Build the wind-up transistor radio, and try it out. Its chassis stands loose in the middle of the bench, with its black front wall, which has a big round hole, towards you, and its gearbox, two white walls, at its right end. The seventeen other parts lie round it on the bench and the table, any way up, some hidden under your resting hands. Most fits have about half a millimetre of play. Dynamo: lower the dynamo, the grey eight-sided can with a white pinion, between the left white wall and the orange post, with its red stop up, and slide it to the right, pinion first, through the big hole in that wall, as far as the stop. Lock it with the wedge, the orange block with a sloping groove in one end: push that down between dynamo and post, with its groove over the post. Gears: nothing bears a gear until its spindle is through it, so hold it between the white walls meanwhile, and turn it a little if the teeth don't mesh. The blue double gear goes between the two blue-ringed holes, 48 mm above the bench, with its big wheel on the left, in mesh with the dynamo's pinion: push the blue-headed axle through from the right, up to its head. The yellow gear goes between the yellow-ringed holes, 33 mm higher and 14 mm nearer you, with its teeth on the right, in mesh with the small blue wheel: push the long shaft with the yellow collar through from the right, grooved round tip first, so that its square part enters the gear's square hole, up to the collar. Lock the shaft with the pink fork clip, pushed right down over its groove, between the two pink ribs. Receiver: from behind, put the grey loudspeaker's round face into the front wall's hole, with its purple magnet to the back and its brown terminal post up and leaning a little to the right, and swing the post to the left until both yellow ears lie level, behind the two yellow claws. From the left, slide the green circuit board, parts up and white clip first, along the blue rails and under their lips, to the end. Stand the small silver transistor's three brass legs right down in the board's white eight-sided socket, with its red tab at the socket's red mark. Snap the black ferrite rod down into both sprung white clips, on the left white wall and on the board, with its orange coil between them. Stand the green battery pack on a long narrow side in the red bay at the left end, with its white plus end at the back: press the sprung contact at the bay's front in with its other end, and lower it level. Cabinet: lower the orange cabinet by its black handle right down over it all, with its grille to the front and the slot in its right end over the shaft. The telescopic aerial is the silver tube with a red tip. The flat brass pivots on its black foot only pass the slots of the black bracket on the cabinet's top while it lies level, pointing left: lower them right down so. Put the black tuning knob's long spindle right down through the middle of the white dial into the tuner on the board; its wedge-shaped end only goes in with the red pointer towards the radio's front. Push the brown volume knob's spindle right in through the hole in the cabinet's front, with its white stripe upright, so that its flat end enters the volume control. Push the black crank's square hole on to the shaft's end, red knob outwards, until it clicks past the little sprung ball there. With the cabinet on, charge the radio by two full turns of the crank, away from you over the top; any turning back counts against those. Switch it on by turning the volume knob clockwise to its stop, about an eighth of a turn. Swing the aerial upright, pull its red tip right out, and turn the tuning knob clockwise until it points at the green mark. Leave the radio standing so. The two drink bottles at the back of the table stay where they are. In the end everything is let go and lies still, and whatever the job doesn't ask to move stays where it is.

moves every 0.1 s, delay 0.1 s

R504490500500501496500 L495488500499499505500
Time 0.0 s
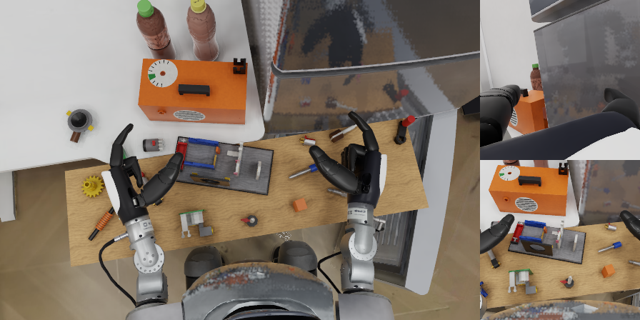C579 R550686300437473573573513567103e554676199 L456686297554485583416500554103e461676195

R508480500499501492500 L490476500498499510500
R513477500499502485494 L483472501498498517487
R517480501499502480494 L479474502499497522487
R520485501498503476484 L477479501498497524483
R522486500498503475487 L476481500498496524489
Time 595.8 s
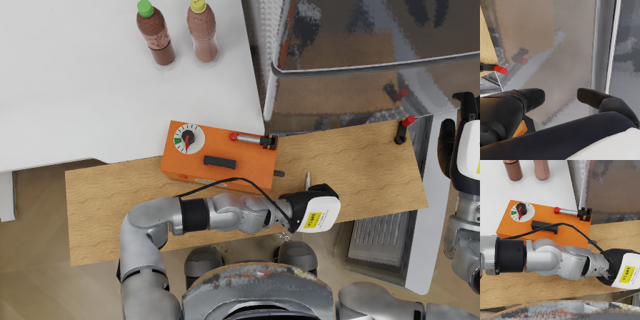C579 R595656302502560580498420560039e583613219 L541722271510594534598498478023e461663255

L501486501
L501485500
L500468501
L500452501
L498439500
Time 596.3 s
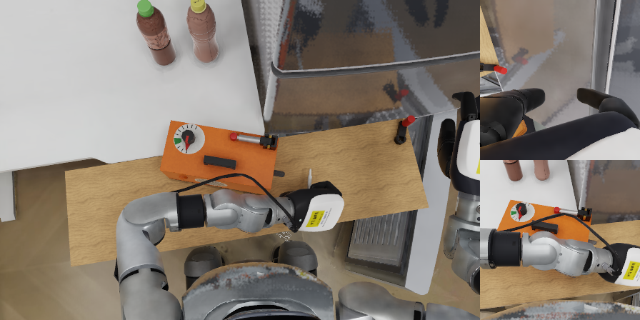C579 R595656302502560580498420560039e583613219 L540711272509593535598498479023e458659257

L496434497
L480439495
L466446494
L459463493499501499490
L462476493
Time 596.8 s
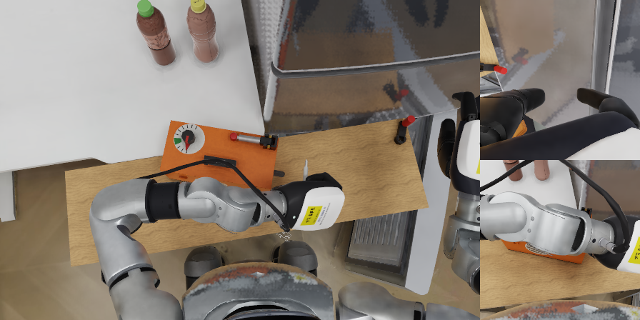C579 R595656302502560580498420560039e583613219 L530688271509593534598498479023e449648258

L463486493499503499490
L475491495
L474492496
L470492496
L460492498
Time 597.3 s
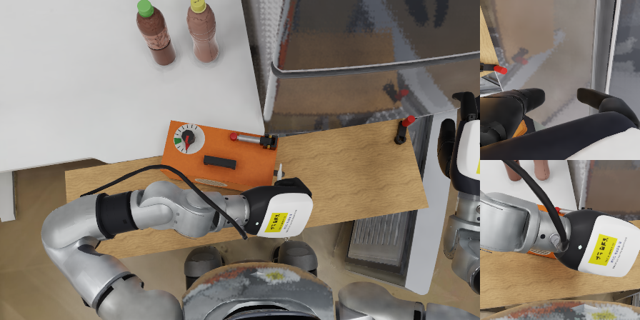C579 R595656302502560580498420560039e583613219 L515685268510594534597498477023e436640248

L474493496
L474492496
L469492496499501499490
L461493499
L463492499
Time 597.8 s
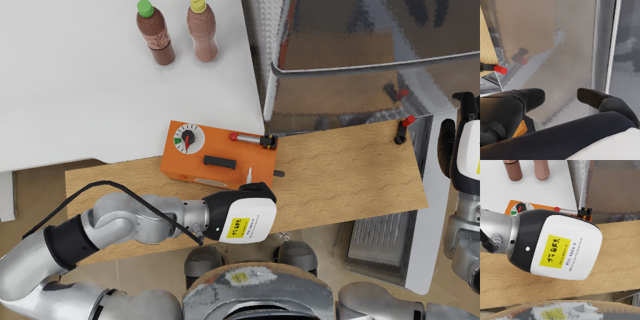C579 R595656302502560580498420560039e583613219 L500682265510594533597498476023e428630233

L462492499500501499490
L466493501
L464493503
L463492504
L456494505501498499490
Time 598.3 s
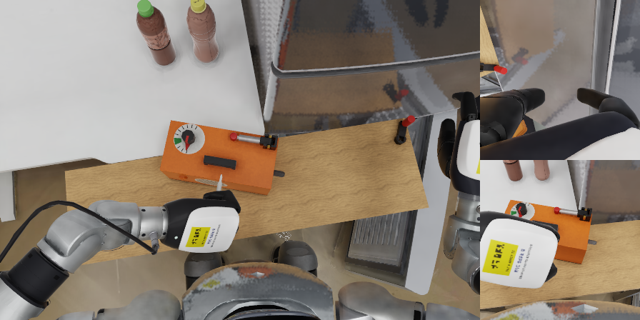C579 R595656302502560580498420560039e583613219 L485680262511594532596498473023e428618219

L469496505
L469507504
L466516502499497499490
L458523502499496500490
L467517503500497501490
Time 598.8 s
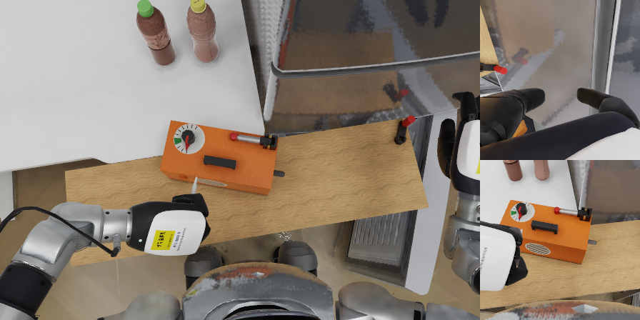C579 R595656302502560580498420560039e583613219 L473683261514594532595496471023e430613215

L474523503500497501490
L479531502500497501490
L482528502499496501490
L484527503500496503490
L487526503500496503490
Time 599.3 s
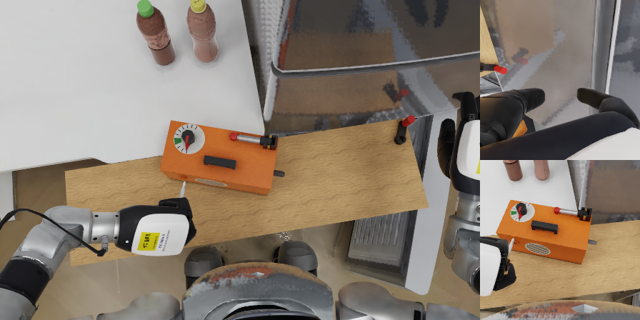C579 R595656302502560580498420560039e583613219 L469692261515593533595495470023e428618218

L489522502499496502490
L488519501499496502490
L488517501499496502490
L489518500499497502490
L489513501499497503490
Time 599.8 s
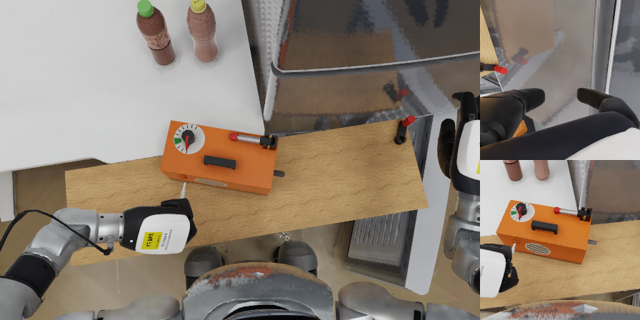C579 R595656302502560580498420560039e583613219 L468700261515593533595495471023e426623220

L489511500499497503490
L490511499499497503490
L490512499499497502490
L490512500499497502490
L490512500499497502490
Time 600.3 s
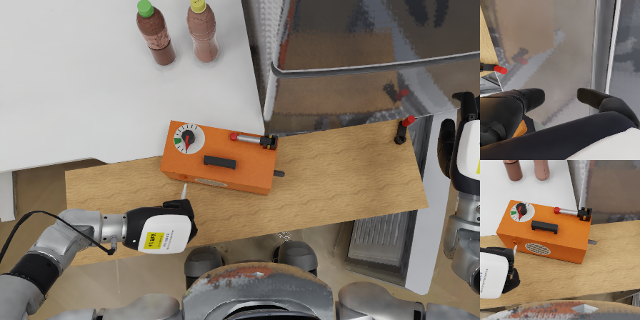C579 R595656302502560580498420560039e583613219 L468703262514593534596496471023e426626220

L490510499498497502490
L490507499498497502490
L490505499498497502490
L490504498498498502490
L491504498498498502490
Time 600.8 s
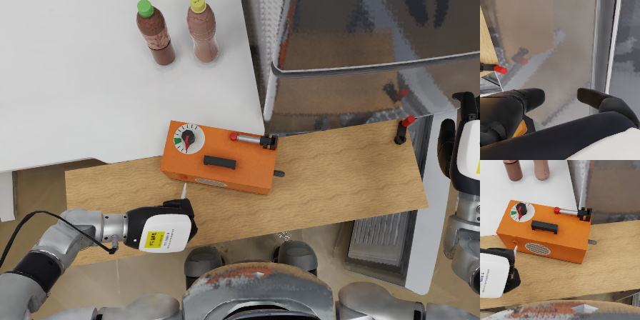C579 R595656302502560580498420560039e583613219 L467705262514593534596496472023e425627221

L493503498
L496502498
L497501499
hold
hold
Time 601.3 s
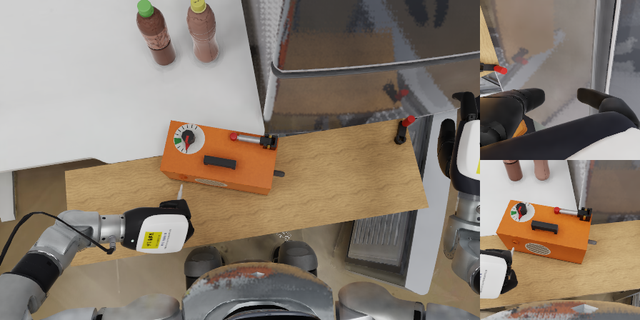C579 R595656302502560580498420560039e583613219 L466706261512594532596497473023e425627221

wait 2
L501499503501500501490
L501499506
L502499508
L503498509
L502499509
L502499510
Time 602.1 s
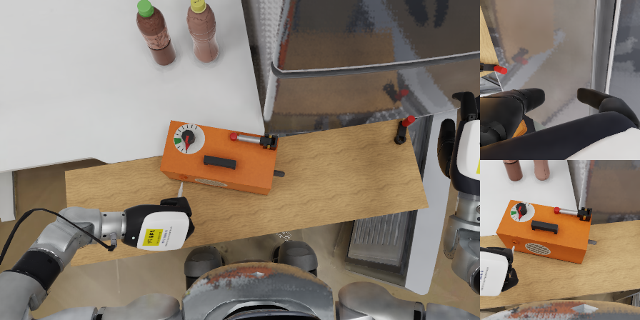C579 R595656302502560580498420560039e583613219 L466706263512594532596498473023e425628221

L502499510
L502498508
L501498506
L501498505
L501498504
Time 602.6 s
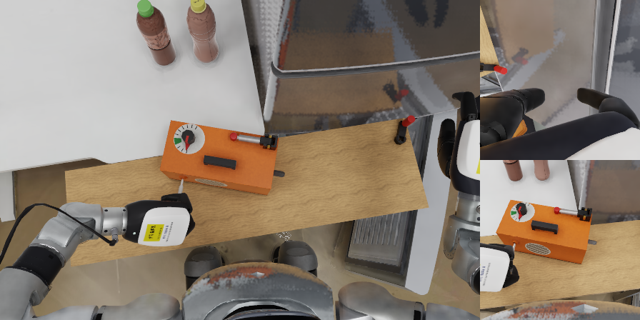C579 R595656302502560580498420560039e583613219 L466706264511594532596498473023e425629222

L502498504
L502498504
L502498504
L501499502
hold
hold
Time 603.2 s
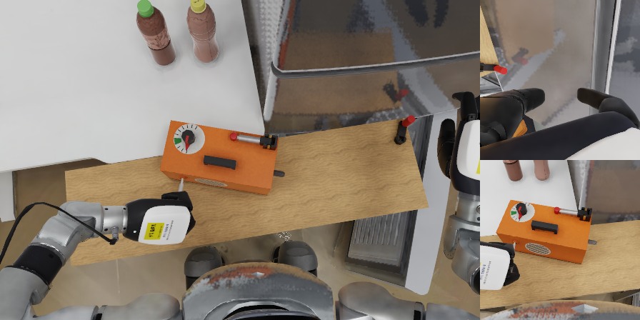C579 R595656302502560580498420560040e583613219 L466706265511594533596498473023e425629223

L501500503
L502500506501501500490
L502500508
L501499509
L500499506
L500499503
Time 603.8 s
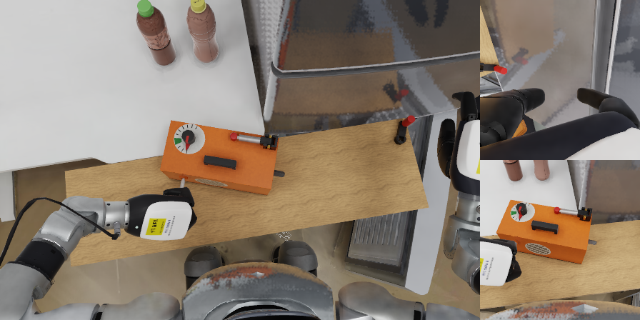C579 R595656302502560580498420560040e583613219 L467706268511594533596498472023e425631224

hold
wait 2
L501499504
L502499507
L501499506
L501499506
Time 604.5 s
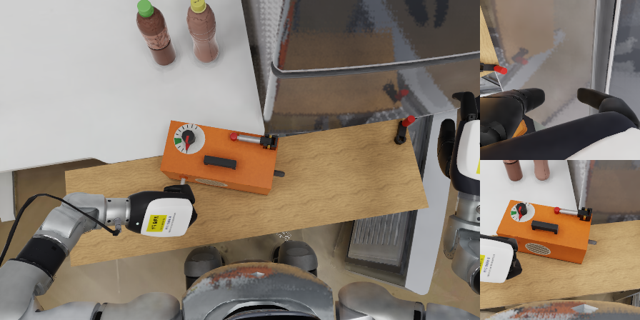C579 R595656302502560580498420560040e583613219 L467706270511594533596498472023e425632225

L501499507500501499490
L501499506
L501499506
L502499506500501500490
L501499506
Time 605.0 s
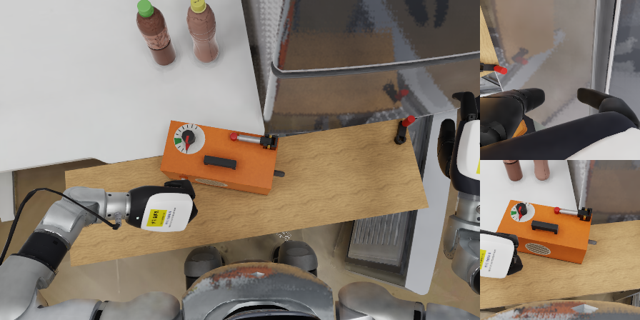C579 R595656302502560580498420560040e583613219 L468706272512594533596498471023e425633226

L501499503
hold
hold
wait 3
L501499504
L502499507
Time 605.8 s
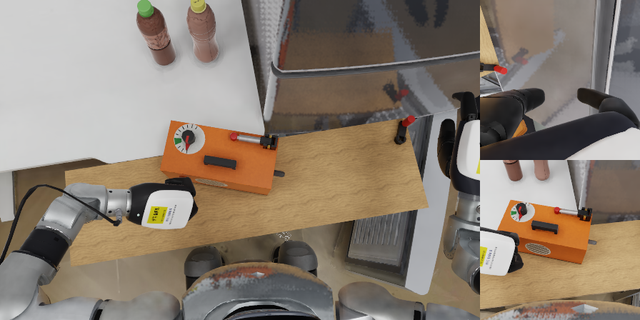C579 R595656302502560580498420560040e583613219 L468706273512594533596498471023e425634227

L502499506
L502499505
L502499506
L502499506
L501499503
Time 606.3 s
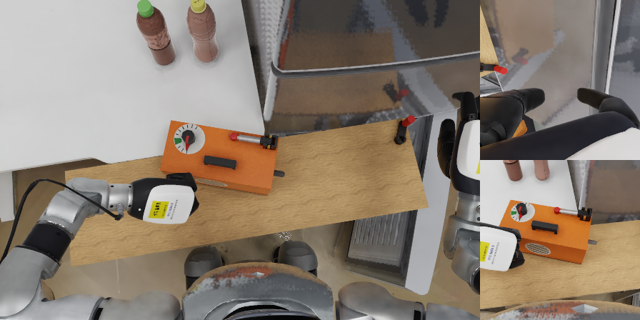C579 R595656302502560580498420560040e583613219 L468706276512594533596498471023e426635229

L501498501
L501498501
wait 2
L501499503501500500490
L502499506
L502499508
L502499506
L502499505
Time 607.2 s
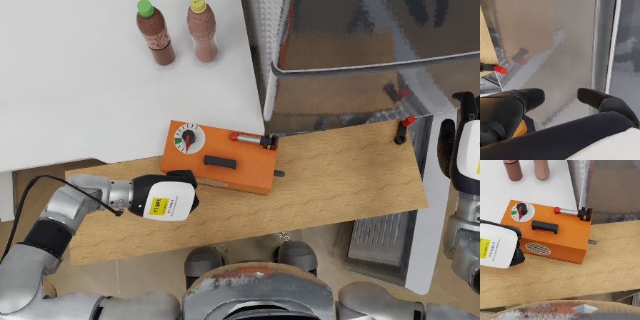C579 R595656302502560580498420560040e583613219 L468706277512594532596498471023e426636230

L502499503
L502499503
L502499503
L502499502
L501499501
hold
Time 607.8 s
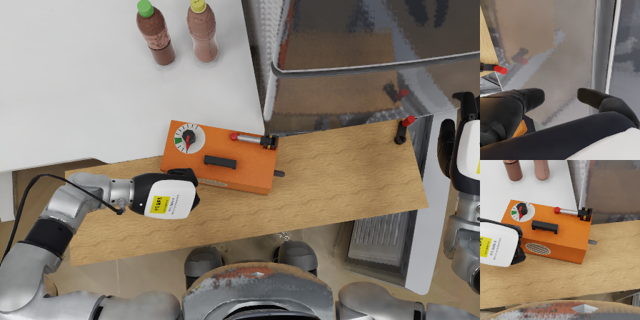C579 R595656302502560580498420560040e583613219 L468706278511594533596499471023e426636230

hold
L501499502501500499490
L501498503
L501498504502500500490
L501498504
L501498503
L500498502
L500498503
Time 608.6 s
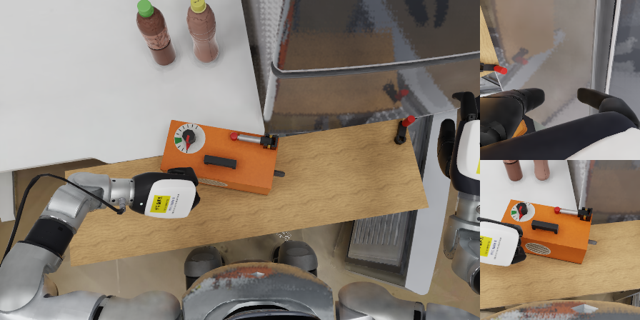C579 R595656302502560580498420560040e583613219 L469706278511593534596499471023e426636230

L500498503
L500498503
L501498502
L501498502
L500498502
L500498502
L500498502
L500499502
L500499501501500500521
L500499500501500500521
L500499500501500500516
L498504495498500501505
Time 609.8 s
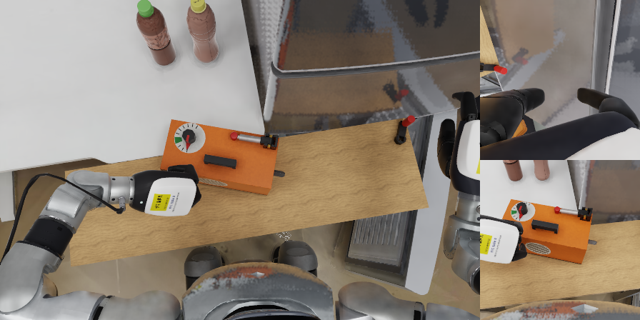C579 R595656302502560580498420560040e583613219 L469704280512592537595499470030e426636230

L498505495497499501500
L498506494497499501500
L498506494497499501500
L498505495
L498504495
L499504496
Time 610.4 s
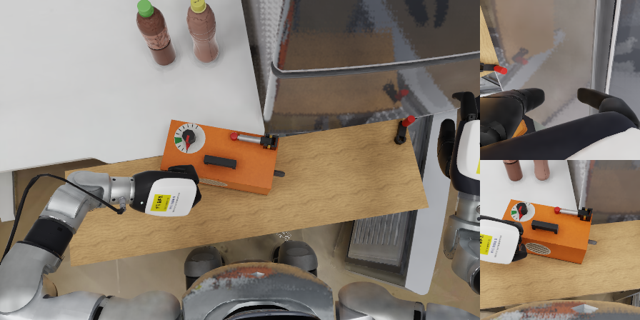C579 R595656302502560580498420560040e583613219 L469705279512592537596500471031e426636230

L499503497
L499502498
hold
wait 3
R500499501500505504500 L501494498
R500498501500509508500 L501488497
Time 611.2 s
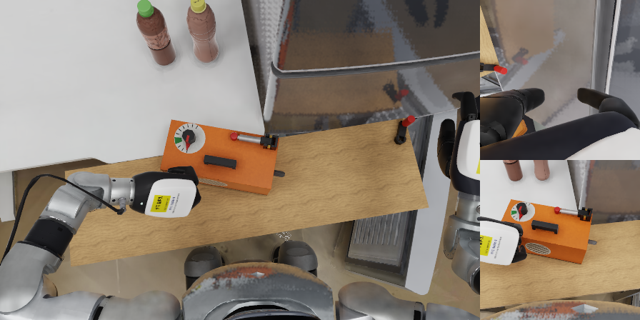C579 R595656302502560580499420560040e584614220 L468705279511593535596500471031e426635229

R501508502501514512500 L502481495
R503519502501516514500 L504476497
R504528502500518515500 L506473498498497497500
R505527501501518514500 L509473498495494494500
R504527501501518513500 L510477500491489492500
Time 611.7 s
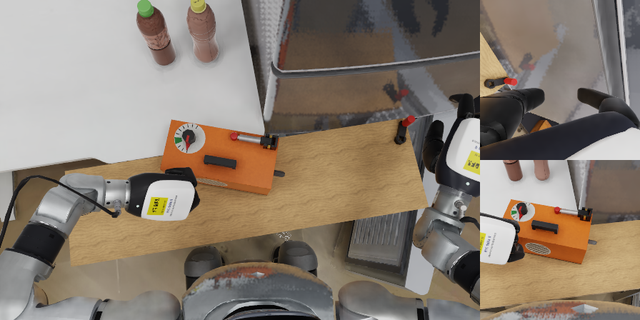C579 R595664303507561579530423557040e586620223 L470696276512594532597496474031e426631227

R504527501501517513500 L510482502489486490500
R503521501501515511500 L511486504488484489500
R504516501501512509500 L509489505488483490500
R503513503502512508505 L510490506488483490505
R502513505503513509505 L511491506488484489505
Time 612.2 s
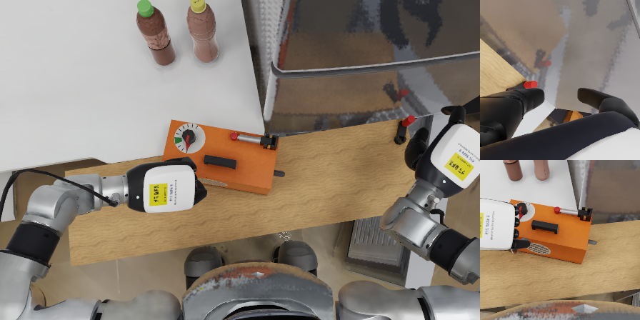C579 R596679301513567573555433551040e587635229 L474692276520596519598480498031e426630227

R503506510507516510505 L511491507489484489505
R507499514509517509500 L510492506488483489500
R509507509506518509500 L510491506488483489500
R511511506505518509500 L510491506488483489500
R509515505504518510500 L509492506488483489500
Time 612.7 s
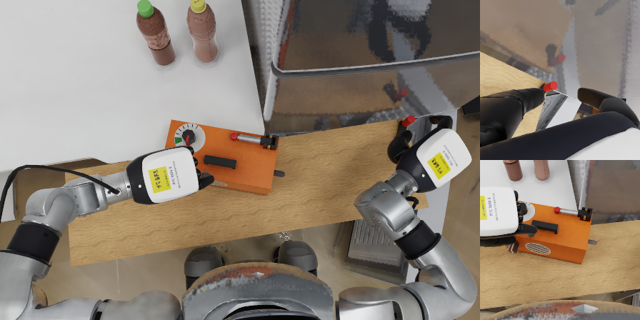C579 R596690304518568571579447531041e581659231 L478689278532594508591467526033e425631227

R508516505504517510500 L509492507488483489500
R507517505503517510500 L510491507488483489500
R507518505503517510500 L510490506488484489500
R506519505503517511500 L510490506488484489500
R506520505503517511500 L511491506489484489500
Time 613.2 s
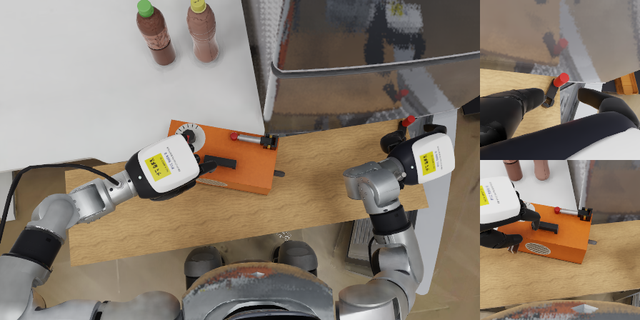C579 R598701305522572566593465506041e569670238 L482687280545589500575462553033e425631226

R505520506504517511500e475506521 L511491506488483489500
R504522507504517511500e475504522 L510491506488483489500
R504521507503516511500 L510491506488483489500
R506519507503515510500 L510492506488484490500
R503516507503511508500 L510492505488484490500
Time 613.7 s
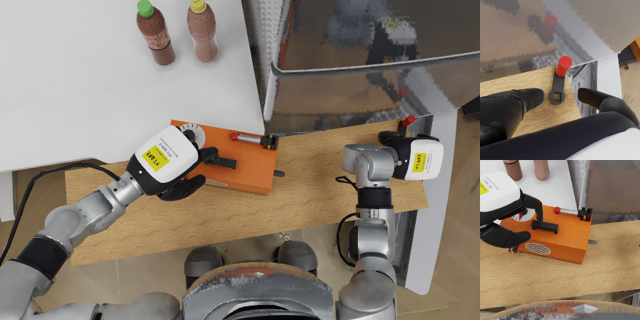C579 R600714306525576560597486478041e560671246 L486684283560580499552463577033e425630224

R501513508503509505500 L510493505488484490500
R500509510503505503500e489494514 L510495505488484490500
R499508512503503501500e489494513 L510496504488485490500
R500500511503500498500 L510499504488485490500
R502492511503498496500 L511501503488485490500
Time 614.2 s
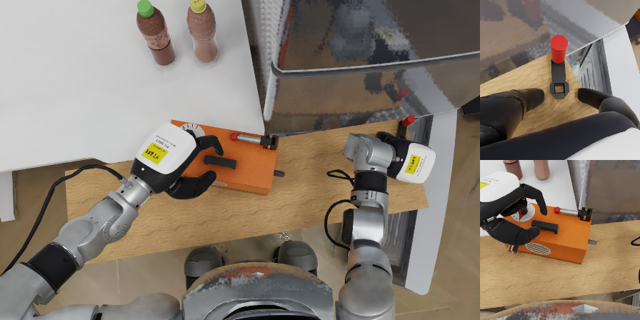C579 R600722305525579556594495465041e557669252 L490682285572569501525472593033e425630223

R500489513503496496500 L509505503492489493500
R499489513503496496500 L506507502496494497500
R499489512503496496500 L504507501
R499489513503496496500 L504506500500500500500
R499489513503496496500 L504506500500500499500
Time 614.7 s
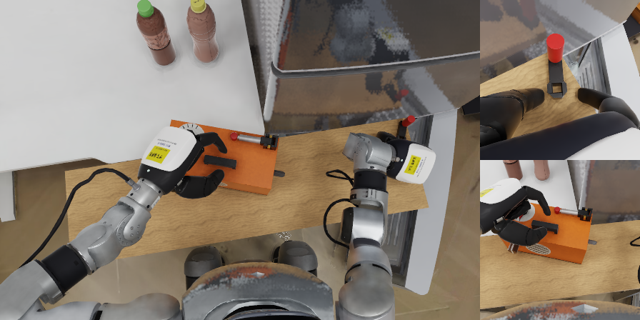C579 R600722305525578557594496465041e557668252 L492685286577563504512479597033e425634224

R499489512502496496500 L503507501
R499490510502497496500 L502505501501500500500
R499492508502498498500 L501502501
R500494505 L501499500502501502500
R500497503e495501502 L502498499502502502500
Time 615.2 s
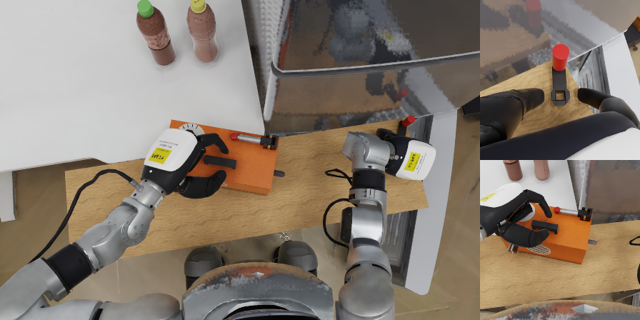C579 R600720308525576559594494467041e556668253 L492687287578562504509481598033e425636225

Re495501502 L502498499502502502500
L503497499503502501500
R503499499 L503497499503502501500
R499500500 L502497500
hold
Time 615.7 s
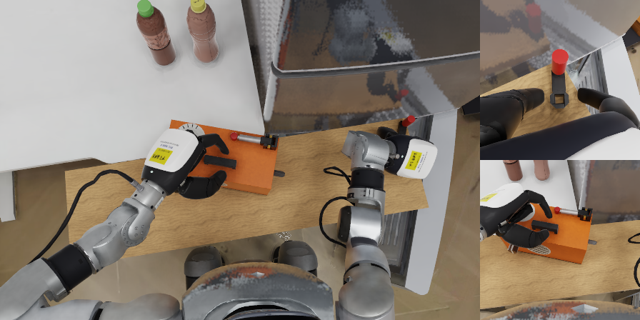C579 R600720308526576559594494468041e555668253 L493687286578563504511480597033e425636225

hold
hold
hold
hold
hold
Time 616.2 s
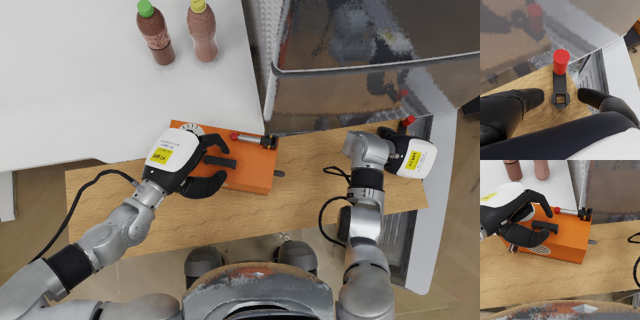C579 R600720308526576560594494468041e555668253 L493687287577563504511479597033e425636225

R500503500
R500506500
R500509500
R500509500
R500505501
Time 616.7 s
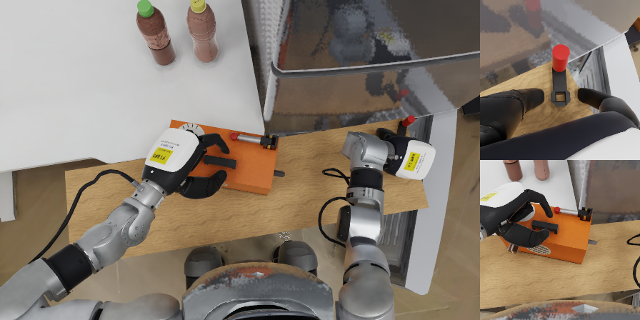C579 R600722308525576559594494467041e555668253 L493687287577563505511479597033e425636225

R499502501
R499502500
hold
hold
hold
hold
